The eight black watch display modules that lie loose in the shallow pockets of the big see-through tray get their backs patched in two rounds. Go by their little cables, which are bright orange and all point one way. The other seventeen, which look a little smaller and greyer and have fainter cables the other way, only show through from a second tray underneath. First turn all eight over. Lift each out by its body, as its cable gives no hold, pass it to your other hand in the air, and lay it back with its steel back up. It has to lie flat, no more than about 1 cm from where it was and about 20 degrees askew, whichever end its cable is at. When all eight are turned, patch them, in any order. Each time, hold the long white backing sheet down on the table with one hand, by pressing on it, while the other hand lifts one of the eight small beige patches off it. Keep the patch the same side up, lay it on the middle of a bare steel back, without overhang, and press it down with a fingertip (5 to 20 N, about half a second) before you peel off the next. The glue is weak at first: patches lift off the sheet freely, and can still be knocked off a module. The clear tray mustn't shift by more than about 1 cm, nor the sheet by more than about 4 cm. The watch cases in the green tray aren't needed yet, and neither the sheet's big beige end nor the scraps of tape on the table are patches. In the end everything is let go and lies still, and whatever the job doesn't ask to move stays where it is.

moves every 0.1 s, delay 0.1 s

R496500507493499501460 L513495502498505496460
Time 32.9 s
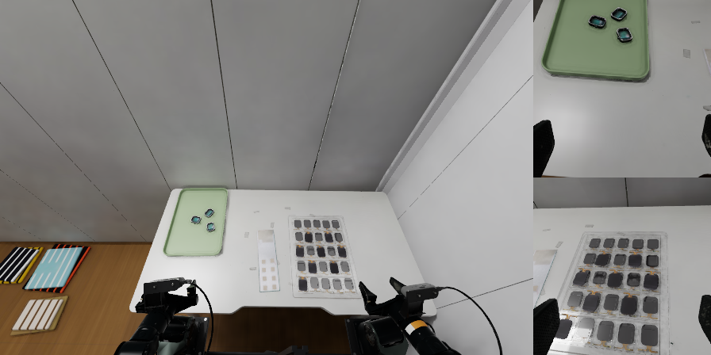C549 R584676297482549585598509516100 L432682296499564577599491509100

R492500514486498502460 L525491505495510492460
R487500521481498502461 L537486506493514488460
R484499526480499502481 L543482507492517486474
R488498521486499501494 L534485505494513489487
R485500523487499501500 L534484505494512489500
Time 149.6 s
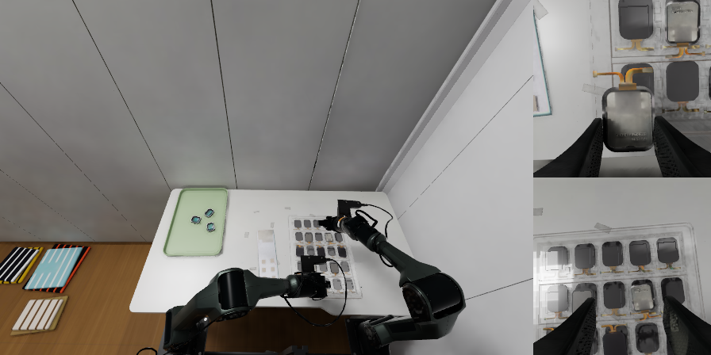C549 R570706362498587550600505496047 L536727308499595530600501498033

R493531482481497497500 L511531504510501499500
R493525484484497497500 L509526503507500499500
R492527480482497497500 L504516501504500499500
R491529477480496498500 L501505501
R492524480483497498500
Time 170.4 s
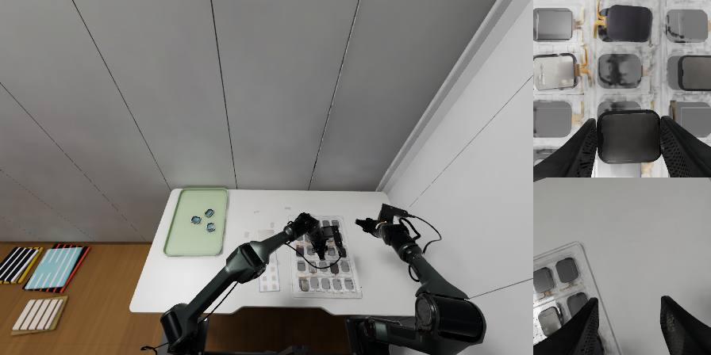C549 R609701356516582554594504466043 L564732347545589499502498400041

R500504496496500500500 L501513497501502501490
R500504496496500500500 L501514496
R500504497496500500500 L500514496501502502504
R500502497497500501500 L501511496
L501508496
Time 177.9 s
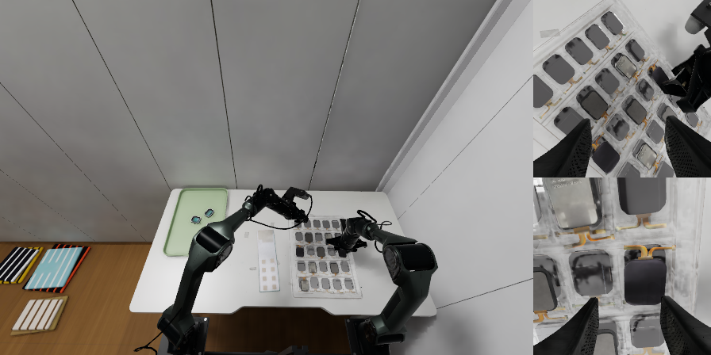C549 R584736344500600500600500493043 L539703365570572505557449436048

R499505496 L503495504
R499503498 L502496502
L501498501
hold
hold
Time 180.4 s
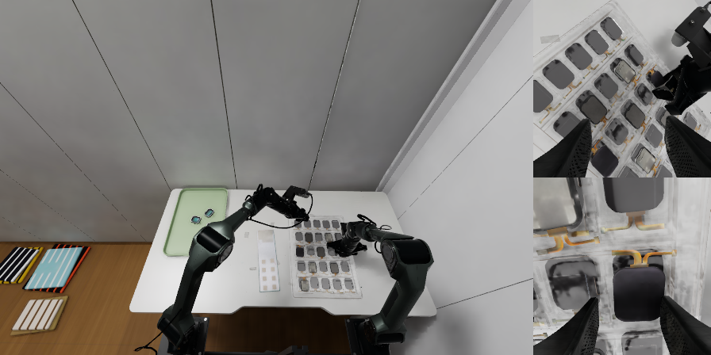C549 R586742343500600499600500493043 L540702366570571506557449436048

R502501499
R501501499
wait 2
R501498499
R501495499
R501490499
R500486499
R497482506
R494479514500498500500
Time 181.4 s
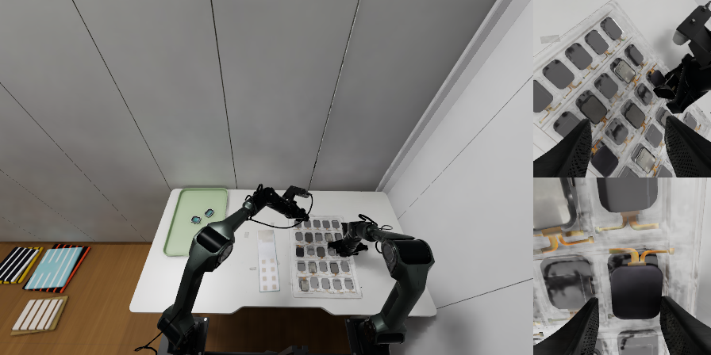C549 R587742343500600498600500493043 L540702366570571506557449436048

R493483512
R494489505
R495495497
R495497495
R494497495
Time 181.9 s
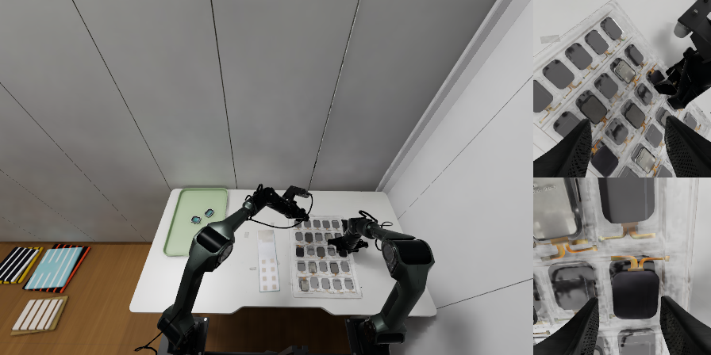C549 R587740345500600497600500493043 L540702366570571506557449436048

R494495498
R494494502
R495493504
R495492504
R495492504
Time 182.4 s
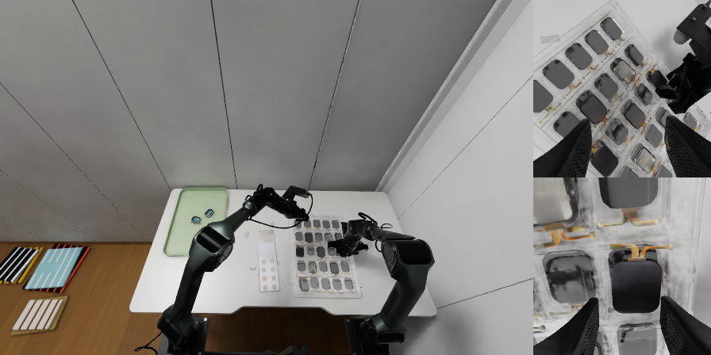C549 R586741343500600496600500494043 L540702366570571506557449436048

R495492504
R496493503
R498494502
R499497501
hold
hold
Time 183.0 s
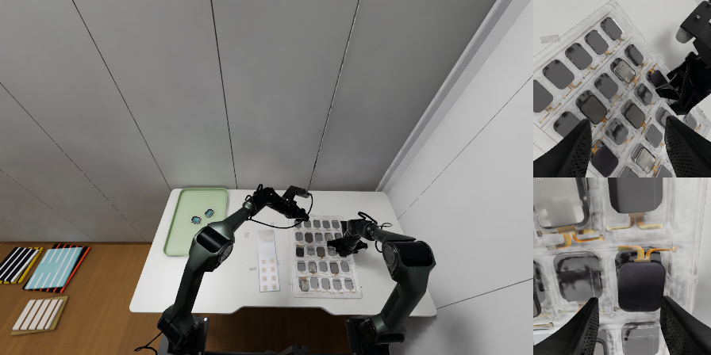C549 R585739344500600498600500495043 L540702366570571506557449436048

hold
R500503500
R500506499500502500500
R500508499
R500510499
R500510498
R500510497
R498508497
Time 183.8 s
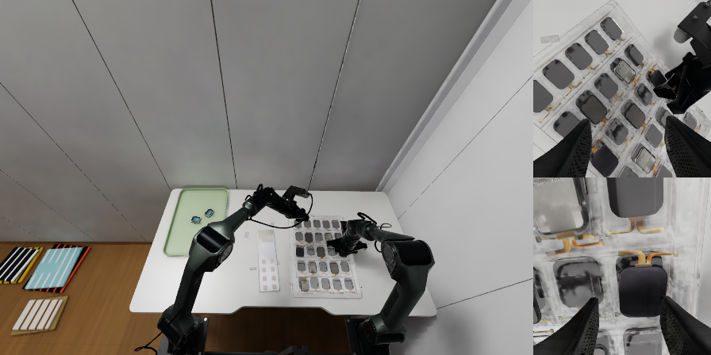C549 R585740344500600499600500493043 L540702366570571506557449436048

R497507497
R494506497
R493506497
R492505497
R493505497
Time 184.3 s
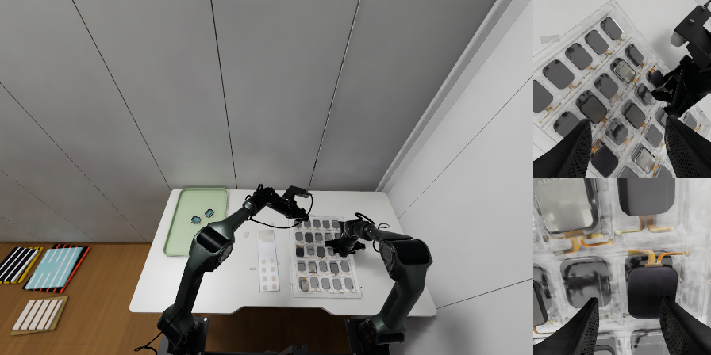C549 R583741344500600499600500493043 L540702366570571506557449436048

R495505497
R497504498
R499500498
R500497498
R504493498
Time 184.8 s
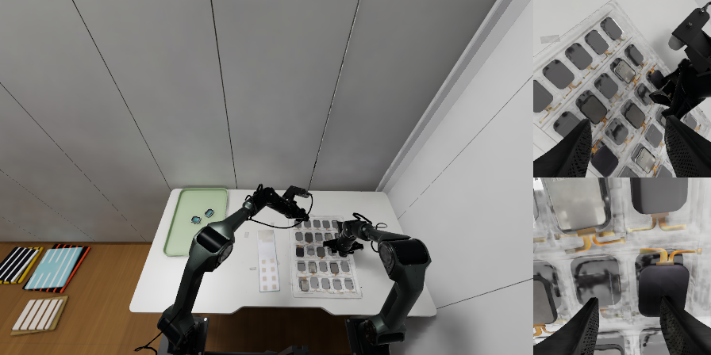C549 R582741344500600499600500493043 L540702366570571506557449436048

R508490498
R510492499
R510496499
R508499499
R505499499
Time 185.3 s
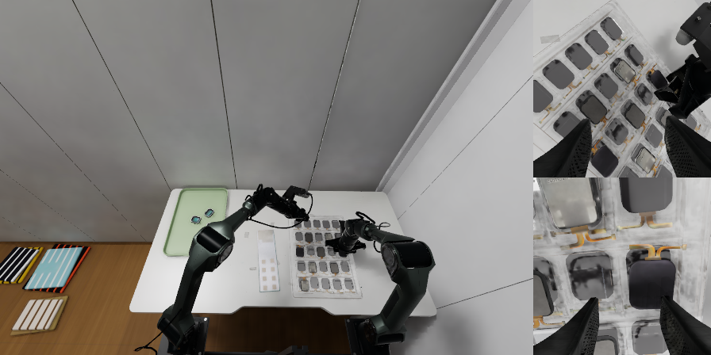C549 R584738344500600499600500493043 L540702366570571506557449436048

R503499499
R503500499
R503500499
R503500499
R502500499
hold
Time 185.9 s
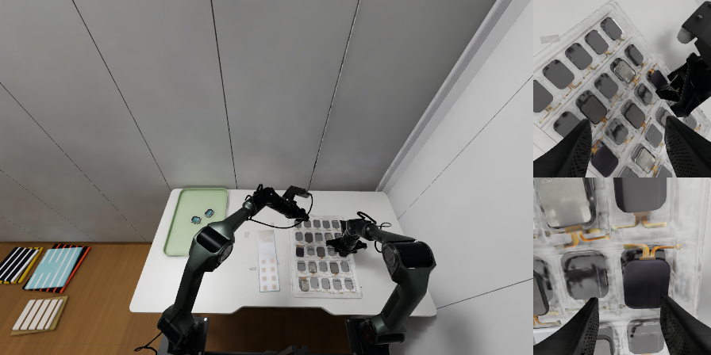C549 R584738344500600499600500493043 L540702366570571506557449436048

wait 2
R500504500
R500507500
R500509500
R500510499
R500511500
R500512499
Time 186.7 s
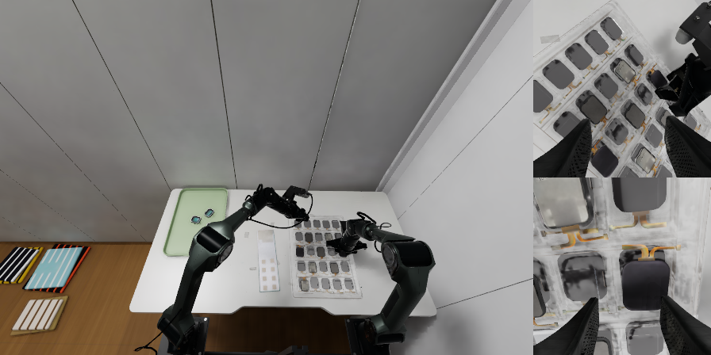C549 R585739344500600498600500494043 L540702366570571506557449436048

R500512499
R500512498
R500509498
R500507497
R500506497
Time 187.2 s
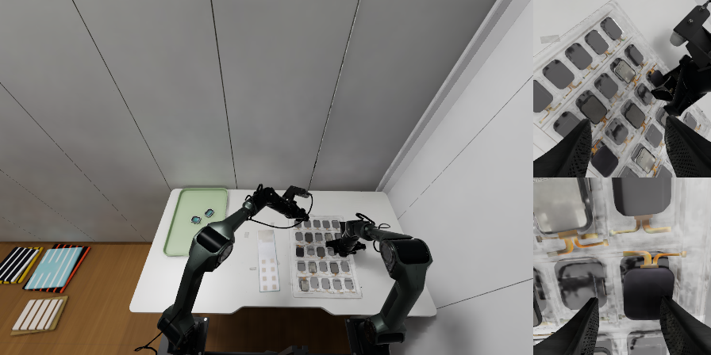C549 R585742344500600498600500494043 L540702366570571506557449436048

R500506498
R500506498
R500505498
R500504498
R500503498
R500503498
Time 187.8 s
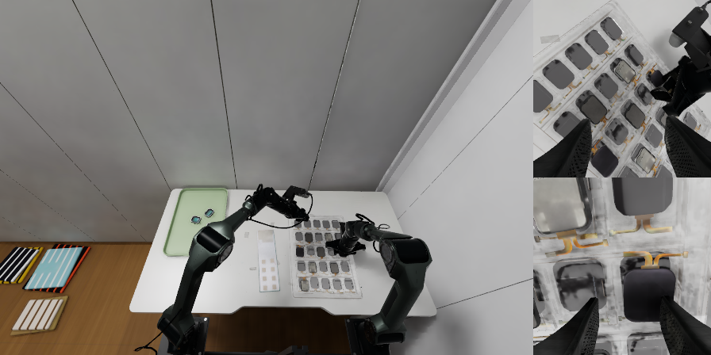C549 R585742344500600499600500494043 L540702366570571506557449436048

R500503498
R500502498
R500502499
R500502499
R500502499
R500502499
R500502498
R500502498
R500502499
R497502499
R495502499
R492502499
R491502499
R491502498
R489502498
R488502498
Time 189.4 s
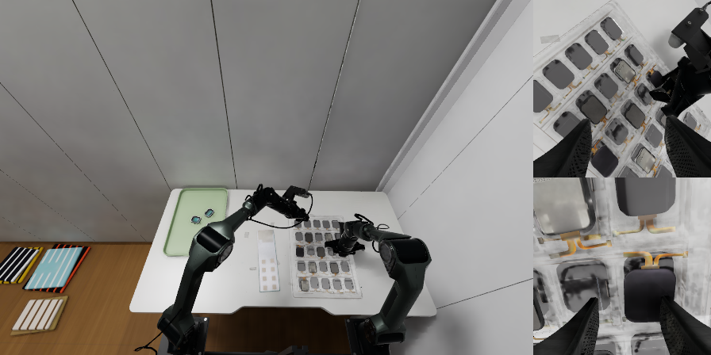C549 R584742344500600499600500492043 L540702366570571506557449436048

R490502498
R493502498
R495502498
R496502499
R496502498
R497502498
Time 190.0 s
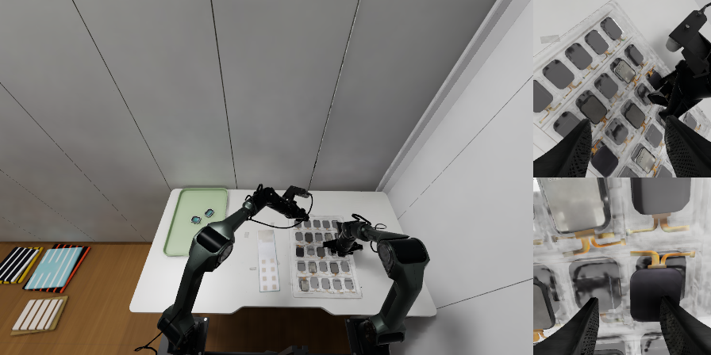C549 R582742344500600499600500493043 L540702366570571506557449436048

R498502499
R498502499
R499502499
R499502499
R499502499
R499502499
R499501499
R499502499
R499502499
R499501499
R499501499
R499499499
R499496499
R501491499
R502487499
R506487500
R509487501
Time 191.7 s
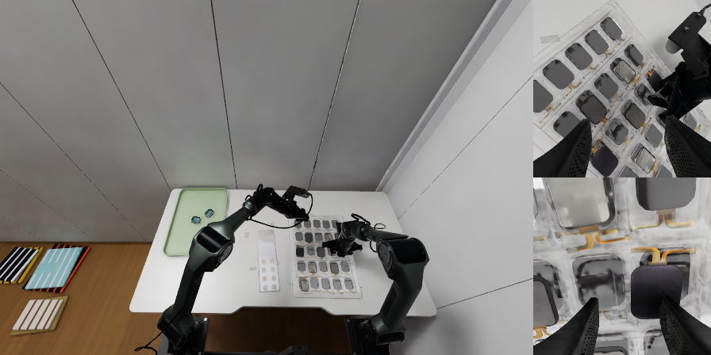C549 R581742343500600498600500493043 L540702366570571506557449436048

R511486504
R511486505
R512489505
R512491505
R510492505
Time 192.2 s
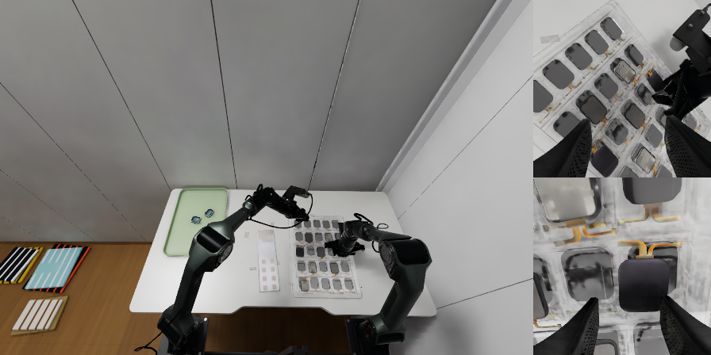C549 R583741342500600496600500493043 L540702366570571506557449436048

R507492505
R505491504
R505491504
R505492504
R504493504
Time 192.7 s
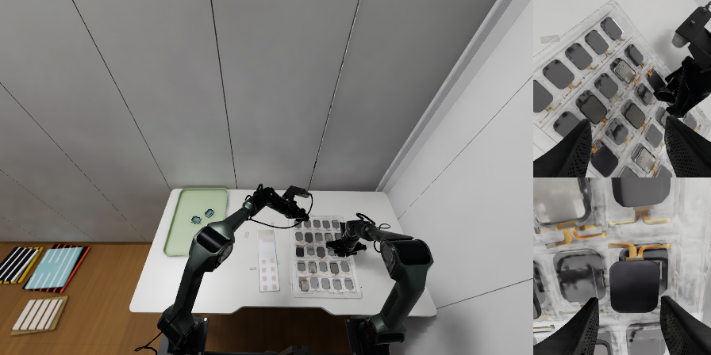C549 R585741343500600497600500493043 L540702366570571506557449436048

R502495502
R501497501
R500498501
hold
hold
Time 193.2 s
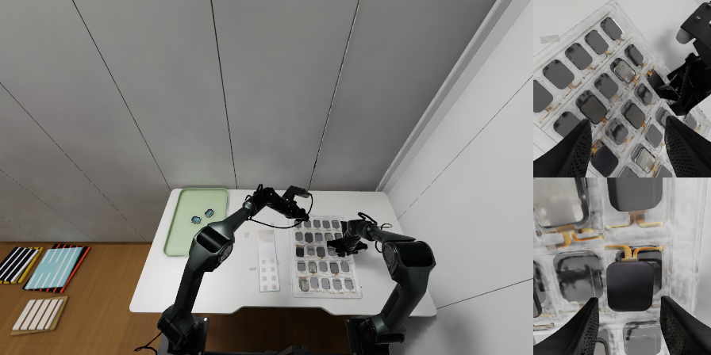C549 R585739343500600498600500493043 L540702366570571506557449436048

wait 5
R500503500
R500506500
R500508500
R500510500
R500513499
R500511500
R500508499
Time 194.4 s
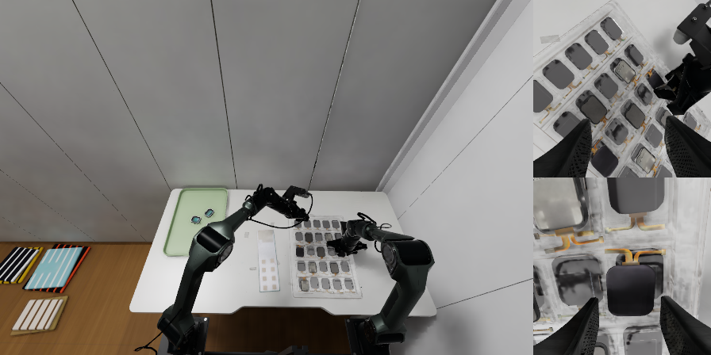C549 R585741344500600498600500493043 L540702366570571506557449436048

R500506498
R500506498
R500506498
R500506498
R500505498
R500503498
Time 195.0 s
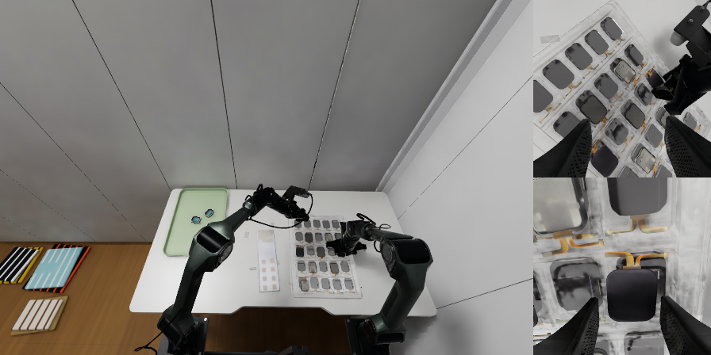C549 R585742344500600498600500494043 L540702366570571506557449436048

hold
hold
hold
hold
R500500500500500500483
R501500500500500500483
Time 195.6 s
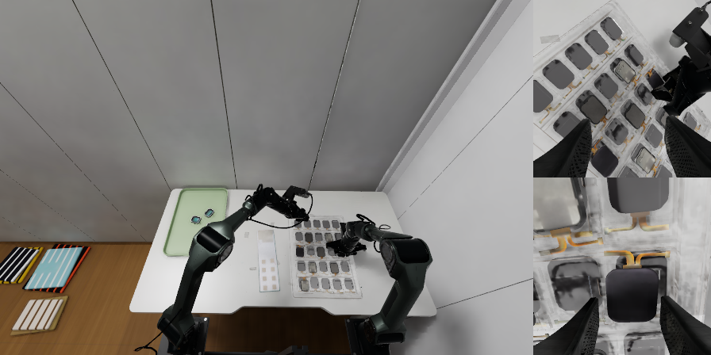C549 R585743343499600498600500494039 L540702366570571506557449436048

R500500500500500500492
R500500500500500500494
R500500500500500500494
R500500500500500500493
R501493500 L499487493496496496500
R500487500500500500504 L498473486491493493500
R500488500 L498476488492493494500
R499477505504500499490 L496466485490492492500
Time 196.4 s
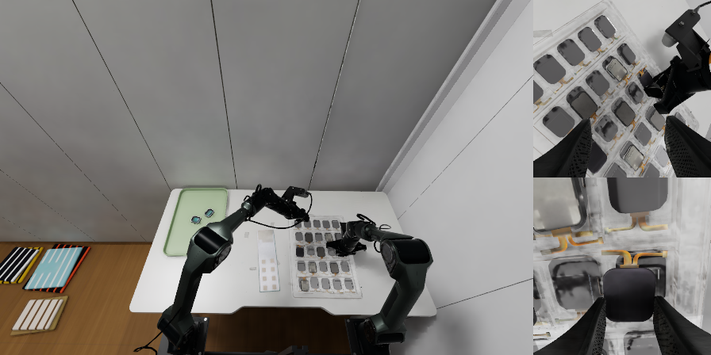C549 R585742343500600498600500493033 L540698364573569505558443441048

R497466510507499499490 L494461479487490490500
R494455516514499499504 L493456473484489488500
R490450520518498498500 L492452471483489486500
R486450520522497499500 L491453471482489486500
R484453518523497499500 L491454470482489486500
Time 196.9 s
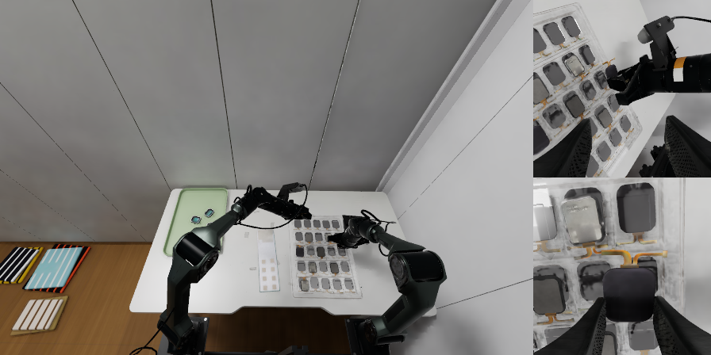C549 R584730348500599511600500493033 L539684356580559504556428459048

R482454517524496501500 L490456470482489486500
R481454517525496502500 L490458469482490486500
R479453515525495504500 L489460469481491486500
R478453513525495505500 L489461470481491486500
R476453509525495506500 L489463470481491486500
